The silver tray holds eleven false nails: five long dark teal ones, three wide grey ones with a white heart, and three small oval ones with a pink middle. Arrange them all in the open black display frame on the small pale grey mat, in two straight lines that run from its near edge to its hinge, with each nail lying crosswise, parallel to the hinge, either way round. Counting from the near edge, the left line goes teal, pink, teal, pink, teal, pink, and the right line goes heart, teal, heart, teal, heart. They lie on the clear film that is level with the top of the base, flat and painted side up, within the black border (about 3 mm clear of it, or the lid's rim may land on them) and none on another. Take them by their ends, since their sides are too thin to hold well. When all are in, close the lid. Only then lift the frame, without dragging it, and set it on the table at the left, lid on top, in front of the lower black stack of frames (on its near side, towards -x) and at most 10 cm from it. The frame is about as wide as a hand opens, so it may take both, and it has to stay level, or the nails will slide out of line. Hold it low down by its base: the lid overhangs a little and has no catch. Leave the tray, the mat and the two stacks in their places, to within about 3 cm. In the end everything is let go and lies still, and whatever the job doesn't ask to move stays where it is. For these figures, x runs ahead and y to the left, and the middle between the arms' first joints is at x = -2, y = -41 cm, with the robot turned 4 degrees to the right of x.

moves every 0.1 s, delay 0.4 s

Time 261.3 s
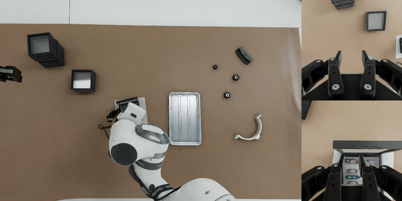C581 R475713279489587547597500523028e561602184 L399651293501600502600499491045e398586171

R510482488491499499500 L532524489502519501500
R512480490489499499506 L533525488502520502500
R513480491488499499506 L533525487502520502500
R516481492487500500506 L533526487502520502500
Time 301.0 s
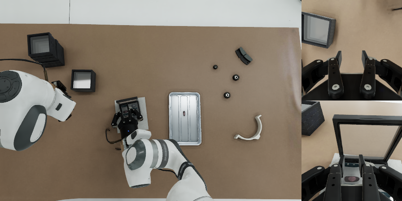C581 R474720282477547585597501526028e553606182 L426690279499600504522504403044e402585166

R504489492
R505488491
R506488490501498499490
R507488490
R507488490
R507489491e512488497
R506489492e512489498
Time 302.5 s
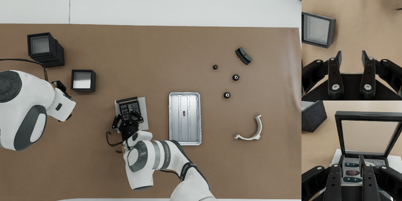C581 R475720279475549584596501528028e555604182 L426690279499600504522504403044e402585166

hold
R499502501
R499503501
R499503501
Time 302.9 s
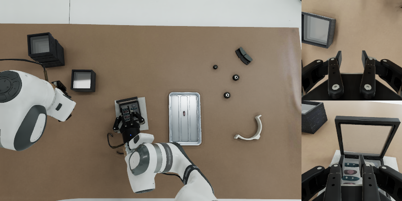C581 R476717278475547584596500529028e557603181 L426690279499600504522504403044e402585166

R498503501
R498503501
R498503501
R498503502
R499503502
R499503502
R498503502
R498502502
R497502502
R497501502
R497501502
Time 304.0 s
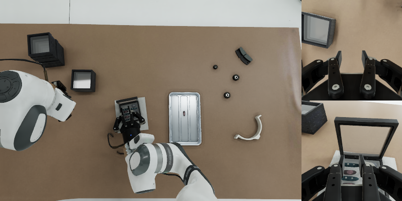C581 R476718278475548584596500529028e557603181 L426690279499600504522504403044e402585166

R497502502
R498502501
R498503501
R499502500
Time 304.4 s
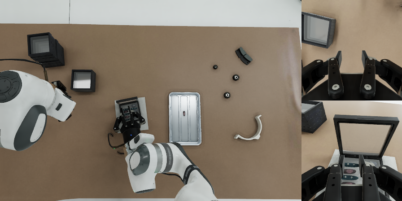C581 R476718278475548584596500529028e557603182 L426690279499600504522504403044e402585166

R499502500
R499502500
R499502500e503501506
R498502500e503501506
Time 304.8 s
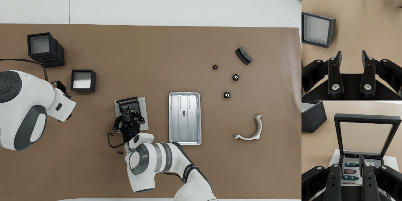C581 R476719279475548584596500529028e556603182 L426690279499600504522504403044e402585166

R499502501
R500502501
hold
hold
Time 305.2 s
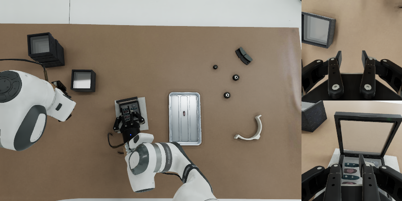C581 R476719278475547584596500529028e556604182 L426690279499600504522504403044e402585166

hold
hold
hold
hold
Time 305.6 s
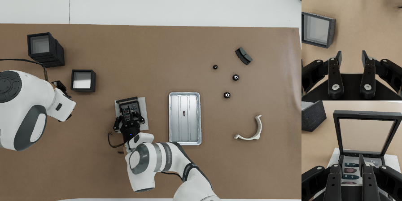C581 R476720279475548584596500529028e557604183 L426690279499600504522504403044e402585166

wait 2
R500500500500500500514
R500500500500500500509
R500500500500500500509
hold
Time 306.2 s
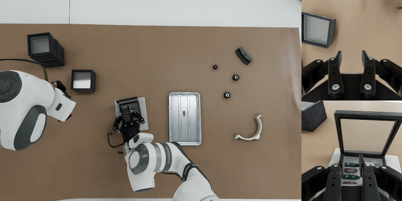C581 R476720279475547584596500529028e557604183 L426690279499600504522504403044e402585166

hold
hold
hold
hold
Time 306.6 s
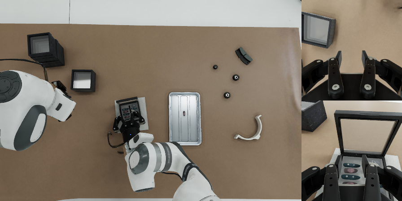C581 R476720279475547584596500529037e557604183 L426690279499600504522504403044e402585166

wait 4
R500499500
R500498500
R500496500
R501494500
R501492499
R501490499
R502489498499501500500
R503489497498501499500
R504486495495503498500
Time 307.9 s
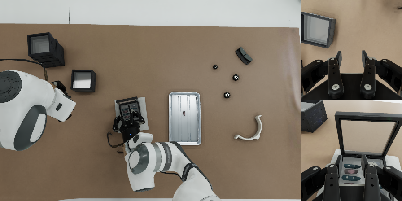C581 R475719279475547584596500529037e557604184 L426690279499600504522504403044e402585166

R506484493492504498500
R506479491489505497500
R507475489486506497500
R509473489483506497494
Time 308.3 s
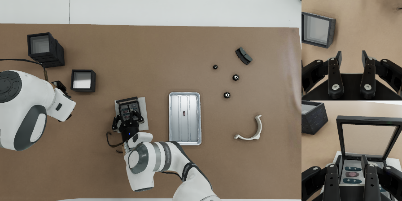C581 R475718280475547585596500528037e557604183 L426690279499600504522504403044e402585166

R509473488480506497494
R510477489477504497494
R511480489475502497500
R511486490474499497500
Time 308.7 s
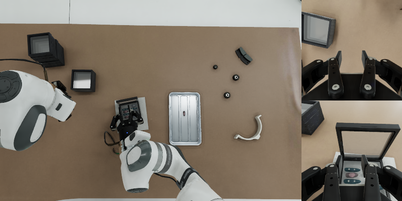C581 R475714279483557580598499522037e560601183 L426690279499600504522504403044e402585166

R512489491474497497500
R513492492476493497500
R513492492477490497500
R516493493479487496500
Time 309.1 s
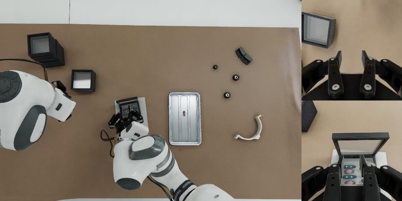C581 R478710277490576564599498517031e565598183 L426690279499600504522504403044e402585166

R517493492481485495500
R520493491483482495500
R521493490484480494500
R525494489486478494500
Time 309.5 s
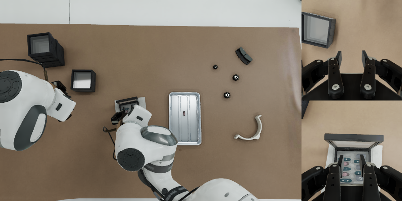C581 R482709277489590542597500526031e571597186 L426690279499600504522504403044e402585166

R528495488488477495500
R532496487491475496500
R536496485493475497500
R543497482495474498500
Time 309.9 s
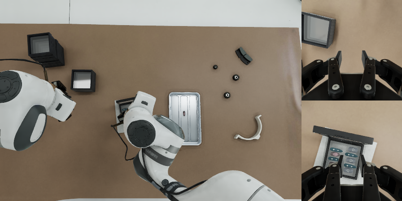C581 R488708277488596525589499545031e576597190 L426690279499600504522504403044e402585166

R549498478496474498500
R554499476498475499500
R556499475500475501500
R542498478501483502500
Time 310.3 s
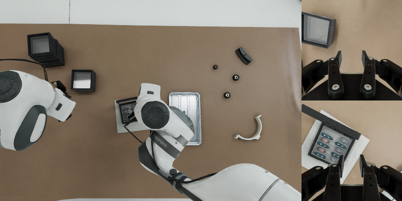C581 R497708278487598515574500567031e581596191 L426690279499600504522504403044e402585166

R542500479503483503500
R543502479504482505500
R534502481503486504500
R541504484504485505500
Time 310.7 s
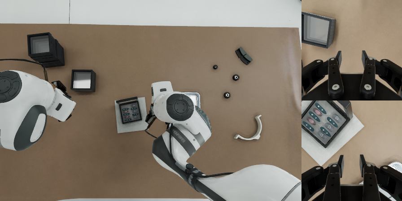C581 R510709276483598509554502584031e587593188 L426690279499600504522504403044e402585166

R542505485504483507500
R544508487505480510500
R546510489505481511500
R536508490505487508500
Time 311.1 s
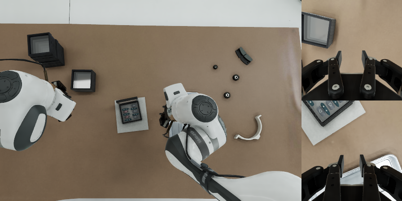C581 R520711274477597507539502592031e592590184 L426690279499600504522504403044e402585166

R530509492504489507500
R523508492504490507500
R518508492503491507500
R516510493502492507500
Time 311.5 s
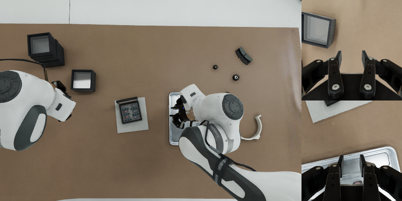C581 R531714273464593504518503598031e595588182 L426690279499600504522504403044e402585166

R513511494500493507500
R509511494499494507500
R506510494499496507500
R504509495499496507500
